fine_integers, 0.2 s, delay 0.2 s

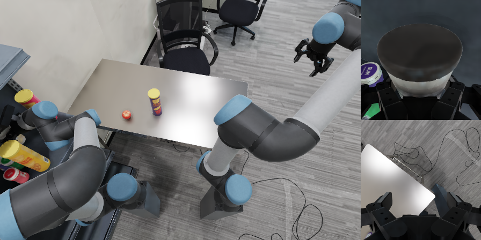R 452 -512 514, 0 0 -100, -88 -47 0, 85. L 192 768 346, -15 86 -48, 99 17 -1, 68. Camera -160 -2 1124, 49 1 -87, 2 -100 0
45232,-51245,51423,26951,-16138,-24,8496,19187,76802,34552,-14126,-16725,-8264,6788

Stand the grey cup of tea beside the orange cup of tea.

45232,-51245,51422,26952,-16143,-25,8499,19700,74373,34620,-14103,-16727,-8303,2778
